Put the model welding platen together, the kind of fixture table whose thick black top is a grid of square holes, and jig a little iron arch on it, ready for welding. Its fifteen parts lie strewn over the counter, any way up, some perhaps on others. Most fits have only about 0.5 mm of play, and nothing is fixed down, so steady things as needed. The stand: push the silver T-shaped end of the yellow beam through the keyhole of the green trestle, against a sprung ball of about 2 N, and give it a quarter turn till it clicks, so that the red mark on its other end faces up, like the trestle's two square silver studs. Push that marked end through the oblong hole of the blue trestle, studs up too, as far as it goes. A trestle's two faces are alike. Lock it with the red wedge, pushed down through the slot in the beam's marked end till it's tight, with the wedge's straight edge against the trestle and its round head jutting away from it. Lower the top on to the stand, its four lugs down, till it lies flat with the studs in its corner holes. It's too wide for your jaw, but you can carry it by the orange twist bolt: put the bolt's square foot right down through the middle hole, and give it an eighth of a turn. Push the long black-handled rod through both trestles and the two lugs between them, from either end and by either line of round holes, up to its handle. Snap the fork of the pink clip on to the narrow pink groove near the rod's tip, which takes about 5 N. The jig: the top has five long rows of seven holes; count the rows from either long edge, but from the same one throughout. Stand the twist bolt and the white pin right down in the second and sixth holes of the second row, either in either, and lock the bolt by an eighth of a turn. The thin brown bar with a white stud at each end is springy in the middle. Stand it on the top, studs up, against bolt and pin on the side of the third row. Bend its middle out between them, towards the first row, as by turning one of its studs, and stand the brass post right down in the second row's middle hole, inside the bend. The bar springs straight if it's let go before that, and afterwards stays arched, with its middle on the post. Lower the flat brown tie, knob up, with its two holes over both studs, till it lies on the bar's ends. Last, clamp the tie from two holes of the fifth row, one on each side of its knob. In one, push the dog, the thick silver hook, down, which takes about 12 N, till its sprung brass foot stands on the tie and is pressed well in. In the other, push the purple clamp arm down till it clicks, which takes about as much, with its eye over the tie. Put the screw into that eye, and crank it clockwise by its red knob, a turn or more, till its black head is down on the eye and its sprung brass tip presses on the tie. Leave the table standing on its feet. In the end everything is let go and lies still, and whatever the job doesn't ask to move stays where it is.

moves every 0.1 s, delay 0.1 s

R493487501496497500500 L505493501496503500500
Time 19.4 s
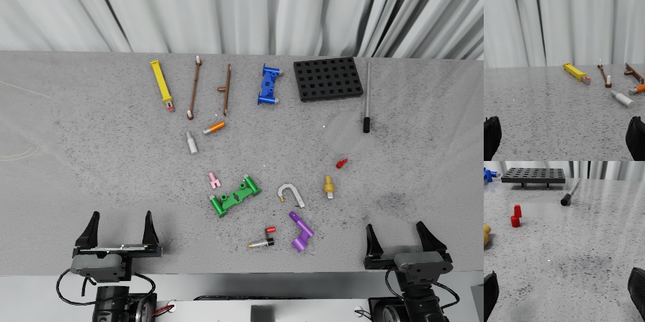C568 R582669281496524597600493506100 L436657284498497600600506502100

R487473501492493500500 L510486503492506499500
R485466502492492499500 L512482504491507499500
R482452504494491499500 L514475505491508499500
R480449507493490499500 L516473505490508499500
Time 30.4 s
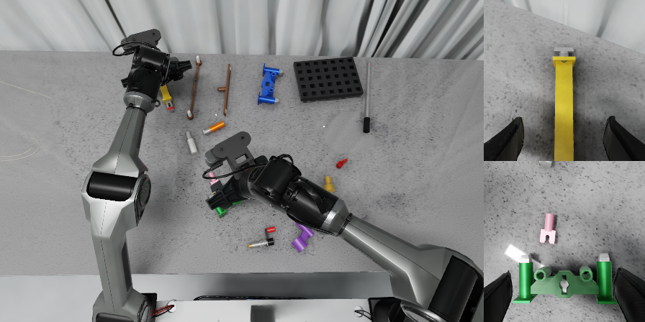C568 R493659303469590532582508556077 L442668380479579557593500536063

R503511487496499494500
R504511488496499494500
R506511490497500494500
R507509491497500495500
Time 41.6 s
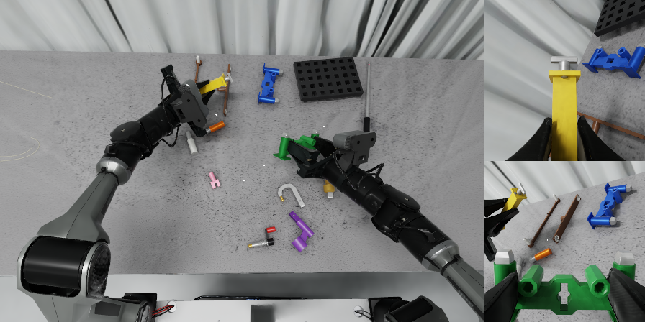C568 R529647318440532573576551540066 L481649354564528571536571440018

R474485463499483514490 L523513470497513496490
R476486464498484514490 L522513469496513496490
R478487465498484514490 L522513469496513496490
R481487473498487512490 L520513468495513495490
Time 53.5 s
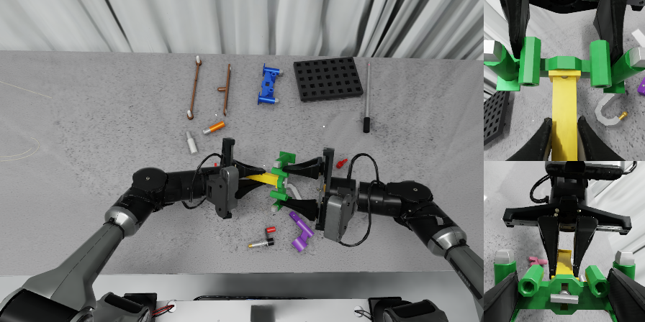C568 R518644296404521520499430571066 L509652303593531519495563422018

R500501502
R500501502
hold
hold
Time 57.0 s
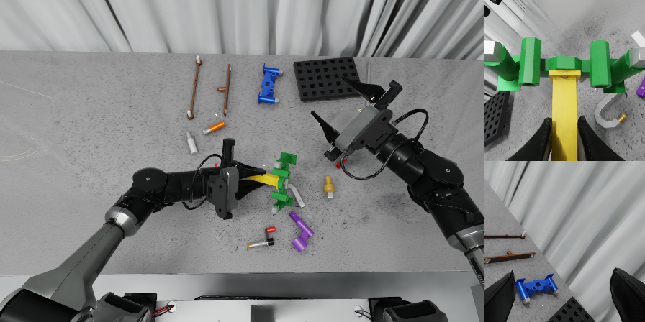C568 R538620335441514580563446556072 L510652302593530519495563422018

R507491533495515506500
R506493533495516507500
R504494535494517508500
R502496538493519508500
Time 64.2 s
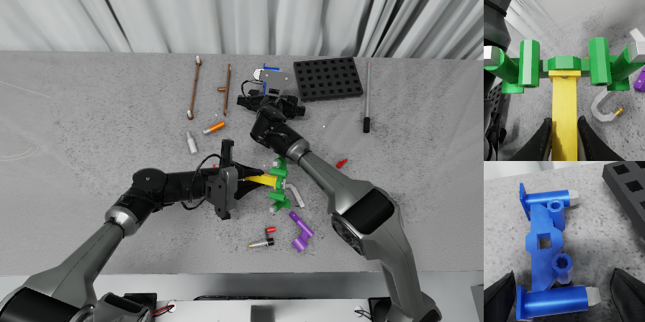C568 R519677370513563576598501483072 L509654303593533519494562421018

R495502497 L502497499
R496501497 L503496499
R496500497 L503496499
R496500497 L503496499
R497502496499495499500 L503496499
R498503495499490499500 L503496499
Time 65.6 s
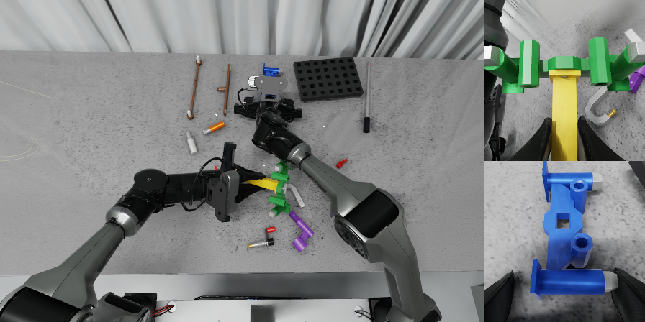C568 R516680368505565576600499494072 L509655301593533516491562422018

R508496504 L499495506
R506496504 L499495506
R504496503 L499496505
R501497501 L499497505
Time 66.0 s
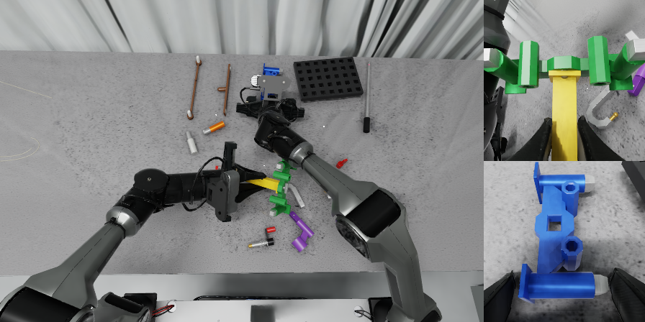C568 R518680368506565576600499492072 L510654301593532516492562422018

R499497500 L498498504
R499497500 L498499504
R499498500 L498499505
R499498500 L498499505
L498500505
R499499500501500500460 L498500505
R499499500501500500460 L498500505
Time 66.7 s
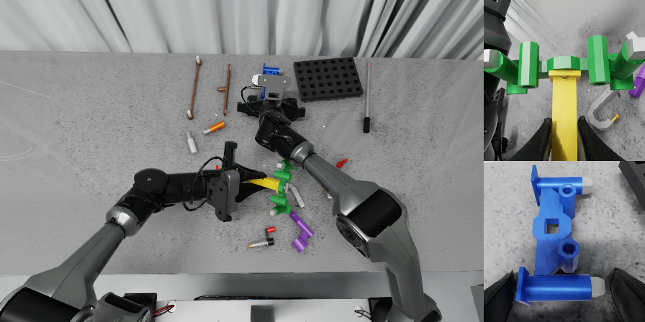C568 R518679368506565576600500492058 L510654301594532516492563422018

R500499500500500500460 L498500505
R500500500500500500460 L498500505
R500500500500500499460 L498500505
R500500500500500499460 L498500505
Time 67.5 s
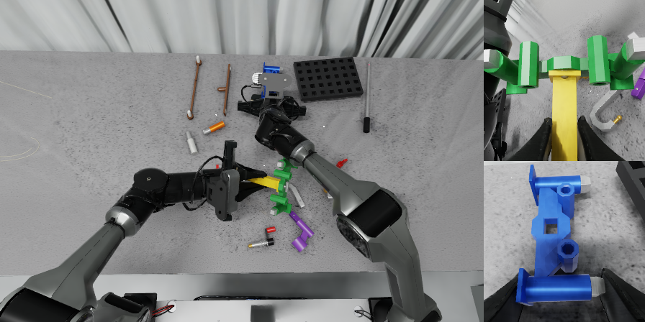C568 R518677368507565575600498492054 L510652301594530517493564423018

R494453491503491495490 L497506503499498502490
R492447487504487492490 L496510504498497503490
R491444484505484490490 L496512504497497504490
R494441483506482490490 L496514503497498504490
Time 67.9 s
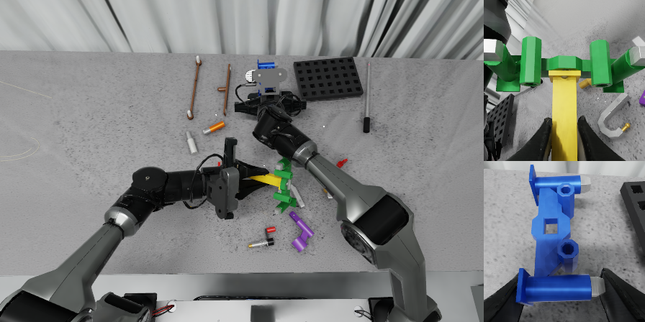C568 R514667364503565576599488507054 L511649302595527518496564423018

R498441483507482489490 L496515500498499504490
R502442484507483489490 L498515496499501504490
R505443485507484489490 L499514494499502504490
R506444484508484489490 L499512494499502503490
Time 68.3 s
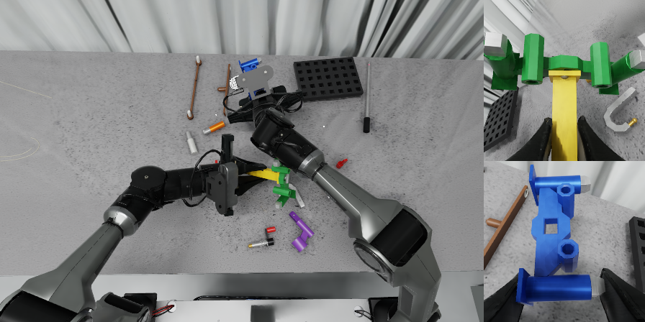C568 R510654356495563578592472529054 L510650304594529521498563422018

R505446482508483489490 L500509495500502502490
R505447482508483490490 L500506497
R505448481509483490490 L501503498
R506450481509483490490
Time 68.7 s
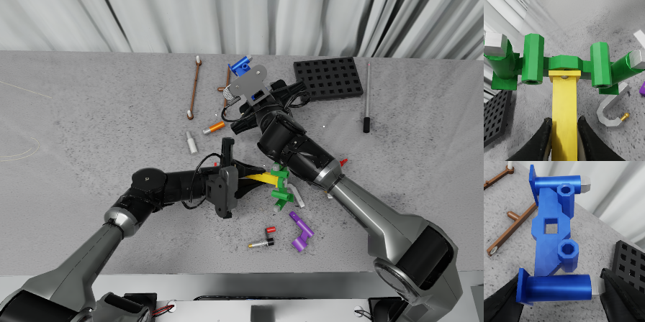C568 R509642348488561578578457546054 L509652303593530520496563423018

R506452481509484490490 L497495513500495498490
R506454481509484491490 L493490528500489497490
R505464489507489495490 L493490528500489497490
R505466490507490496490 L490485535501486496490
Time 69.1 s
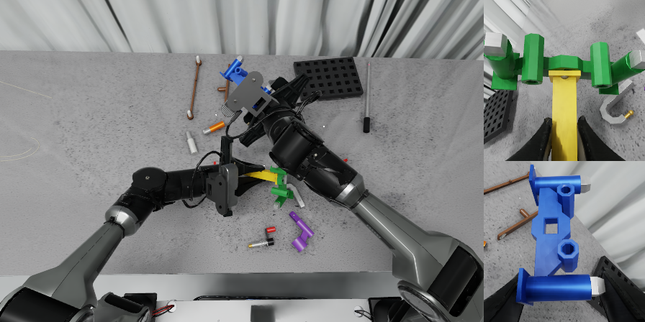C568 R509631340481558579560443556054 L509652307592530525501563422018

R505467489508489496490 L488482539501484494490
R505469490508490496490 L487482537501484494490
R505467488508489496490 L484481540501483494490
R505466487509488495490 L482480541501483494490
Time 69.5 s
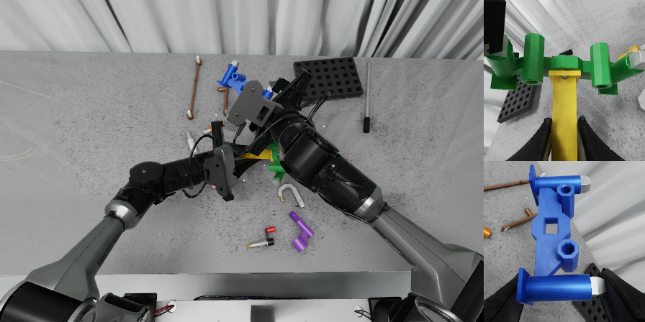C568 R509625334477557579547435560054 L505649318588526539516562423018

R505470489507490496490 L483480536501484495490
R505469488508489496490 L480480536501484494490
R505469487509488495490 L478480537501483494490
R504472489508489497490 L480480532501485494490
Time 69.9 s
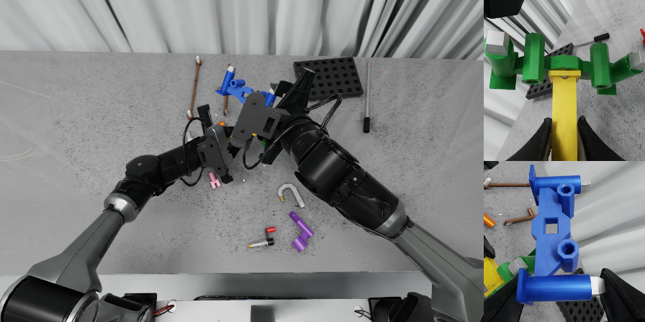C568 R511618328472555579531427562054 L500647329581523554533559426018

R504471487509489496490 L477479533501484494490
R504471485509488495490 L476478534501483493490
R503475489508490497490 L480479527502487494490
R503474487509488496490 L481478528501486494490
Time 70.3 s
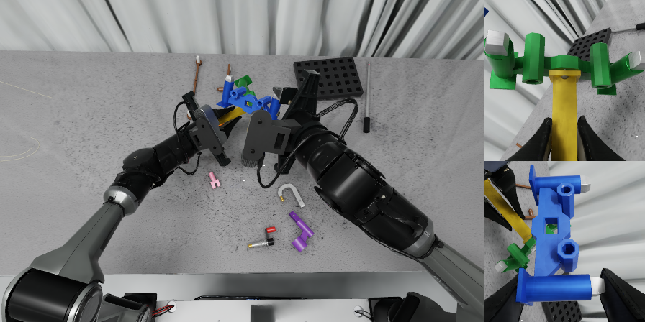C568 R512612321466553578513421559054 L493645340570521568550554432018

R504473484510487495490 L482476529500484493490
R505472481512485492490 L482475531498482491490
R506471479513484492490 L485476529497482489490
R504483480511485491490 L490478525496484488490
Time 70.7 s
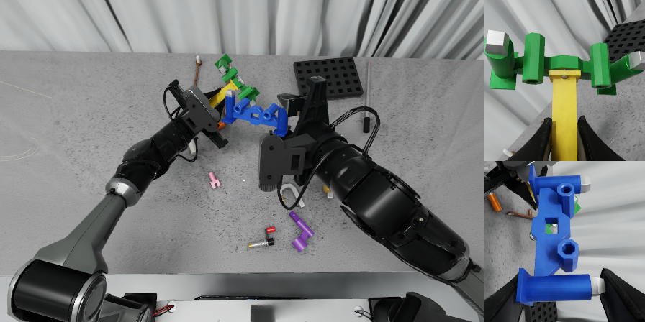C568 R515605313460550577493415552054 L486644351555521581567546442018

R502496482508485490490 L492480522496485488490
R499514486505488488490 L496481517496487489490
R497528490502489488490 L498481513496489490490
R495528494500492491490 L501479509499493493490
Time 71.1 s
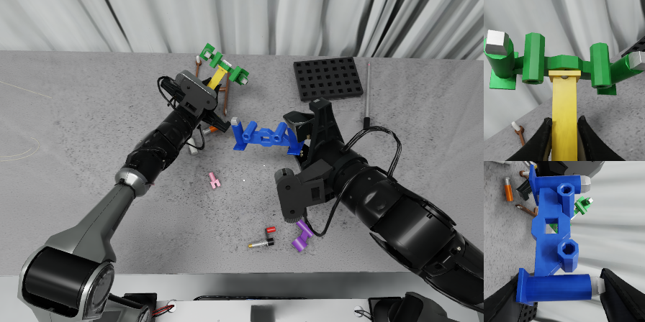C568 R518609305457553573471415545054 L482646358540527588584529453018

R496529496500493491490 L504478507500495493490
R495530495500493492490 L506478506500496493490
R495530495500493492490 L506478505500496494490
R497531495500493491490 L508478504499496493490
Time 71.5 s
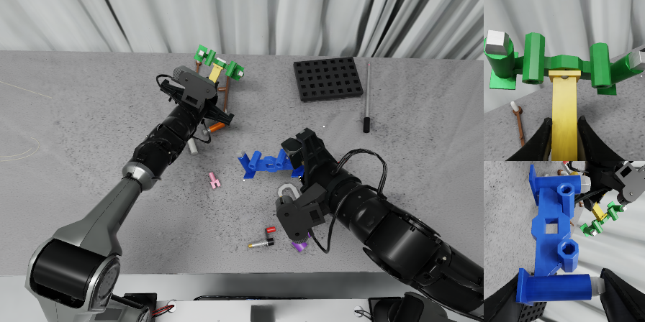C568 R520622300460562568454423544054 L480650360532535588590516461018

R498532495501492491490 L509479504499496493490
R498530496501493492490 L510478503500497493490
R500529501500493493490 L512481502498497492490
R501528506500494493490 L515483501496497490490
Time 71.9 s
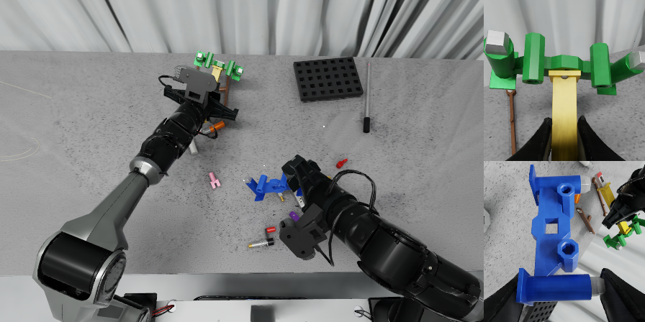C568 R522633295463568564440430540054 L481653361527543586595503469018

R501521515500496496490 L519485498493497489490
R500514522 L521486496493498490490
R497507523 L524486494492499490490
R494503521500501504490 L526485493493500490490
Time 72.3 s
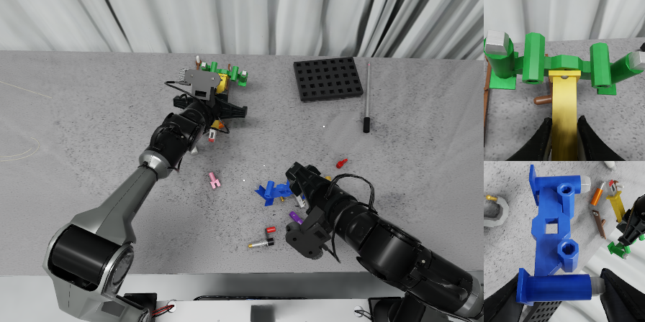C568 R526638298465570562434434536054 L487659358527557578596484478018

R492503516499501504490 L529484491492501489490
R492503513499501504490 L530483490492502489490
R491504511498501504490 L532482487492503489490
R491504511498502504490 L533482485492504489490
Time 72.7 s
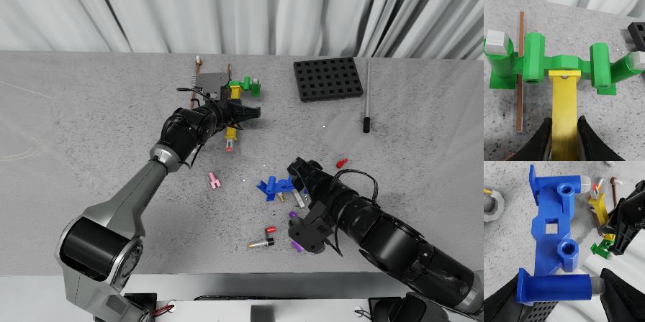C568 R526638299464569563434434535054 L497664353535568565593465487018

R491503511498502504490 L535481483492505489490
R491503511498502504490 L536480481492506489490
R492501509499501503490 L524477488497505493490
R495498506 L524476486497505493490
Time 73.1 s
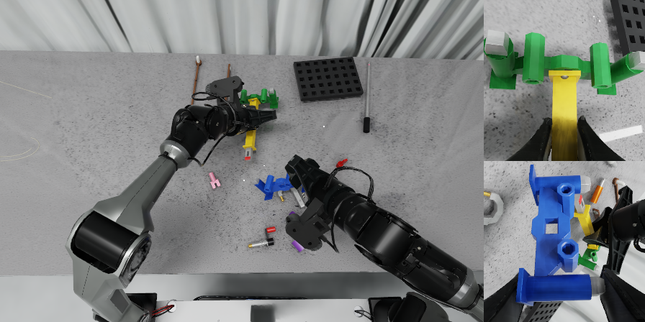C568 R525640301464570562435434537054 L508666346546573551587451493018

R497496503 L527475484496506492490
R499497501 L522476487498505494490
L524475483497506493490
L524474482497506492490
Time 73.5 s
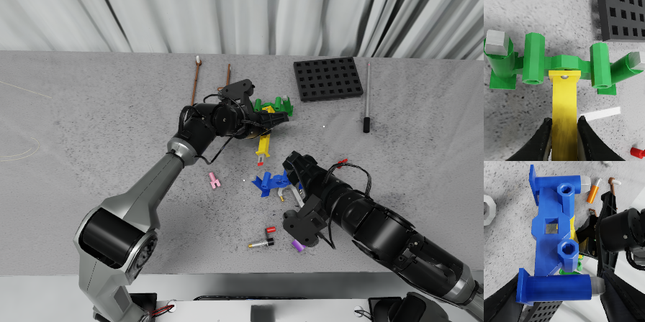C568 R524640302463569562436433537054 L515665341553574541583444496018

L523474481496507492490
L521474482497507493490
L517474484499506494490
L513475487501505495490
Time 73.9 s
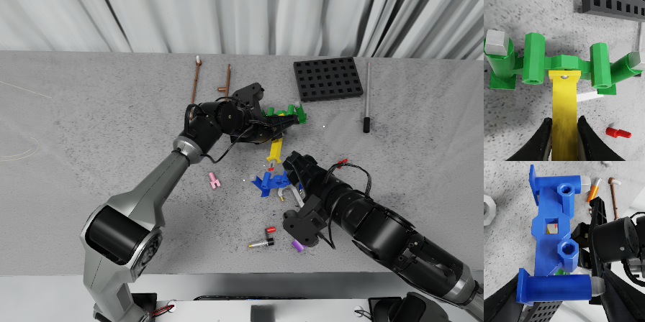C568 R524640302463569562436433537054 L522664335561573531577437499018

L511475489502505496490
L509476490502505497490
L508477490502505497490
L505478492503504498490
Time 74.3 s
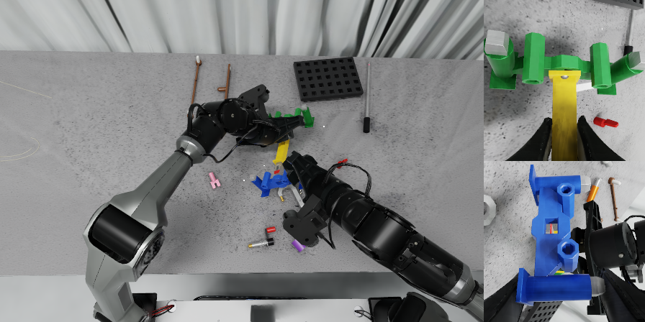C568 R524640302463569562436433537054 L525663333564572526575434501018

L505477492503504498490
L505477492504504498490
L506476490503504497490
L505477492503504497490
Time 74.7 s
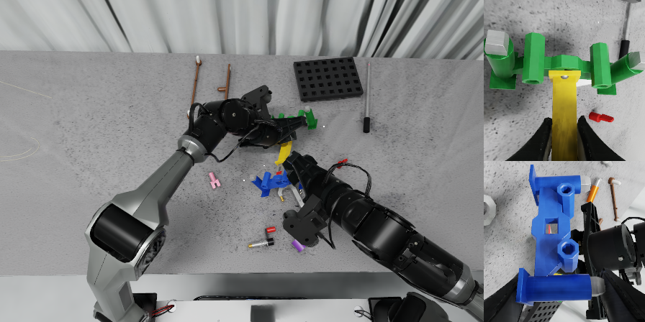C568 R524640302463569562436433537054 L527662332565572524574432501018

L503478493504504498490
L501479495505503499490
L500479495506503500490
L500479495505503500490
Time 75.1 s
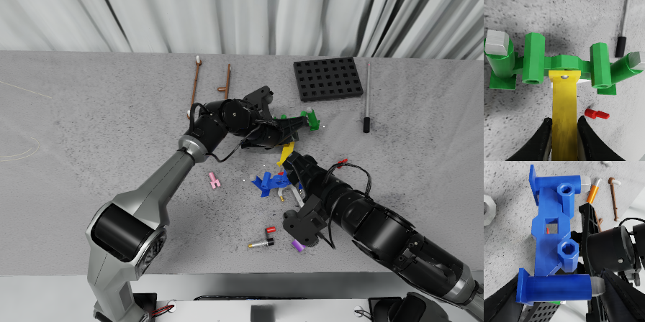C568 R524640302463569562436433537054 L528662331566571523573432501018

L500479496505503499490
L500481496505503499490
L499485498504502500490
L499491499503501500490
L500497499
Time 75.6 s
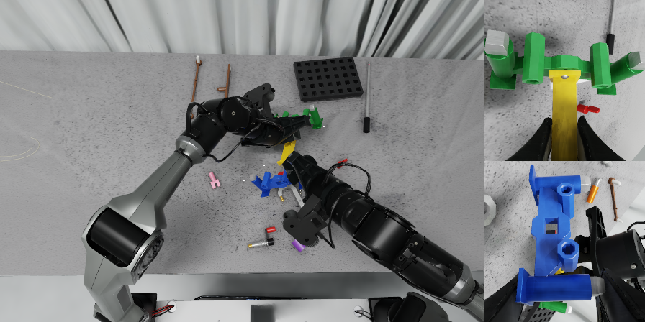C568 R524640302463569562436433537054 L528657330567570524572431497018

hold
L500502500
L499502501
L499502501
L499502501
L499502501
L499502501
hold
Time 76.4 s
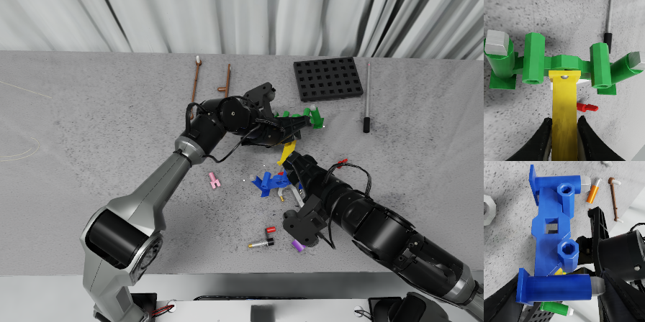C568 R524640302463569562436433537054 L528657330568570524572431496018

hold
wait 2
L498498500501498500490
L495497499501496499490
L495496498501496499490
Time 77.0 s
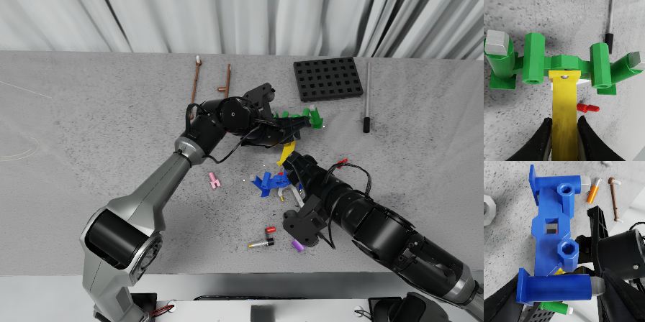C568 R524640302463569562436433537054 L527657330567570525573431497018

L497496499
L500497500
hold
hold
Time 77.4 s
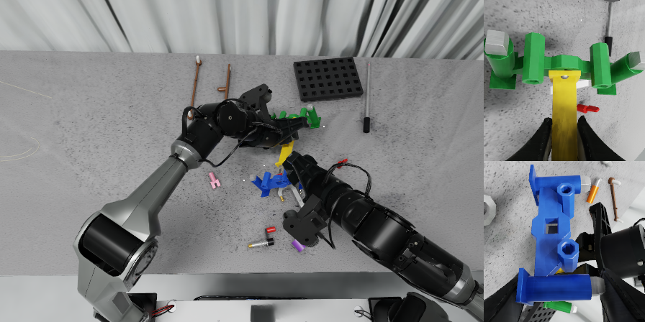C568 R524640302463569562436433537054 L526656329567569527572431497018

hold
L500499498
L500498496
L500498495
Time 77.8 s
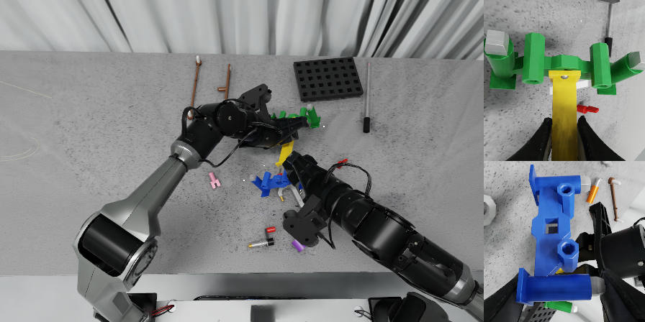C568 R524640302463569562436433537054 L526656329567569527572431498018

L500498495
L500499495
L500500496
L500500498
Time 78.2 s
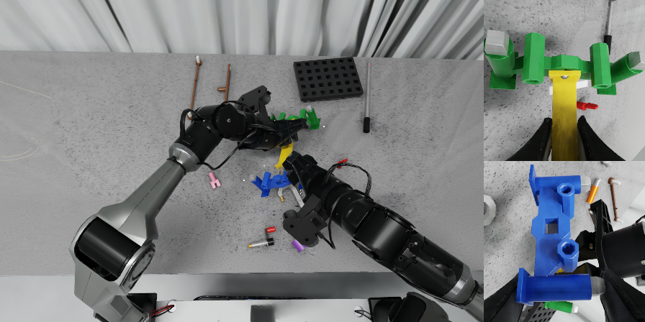C568 R524640302463569562436433537054 L526655328567569527572431498018

hold
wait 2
L500499496
L499499494
L499499494
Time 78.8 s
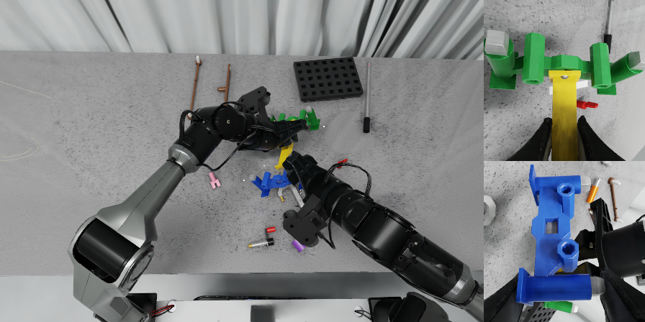C568 R524639302463569562436433537054 L526655327567569527572431498018

L499499493
L499499493
L499499493
L499499493
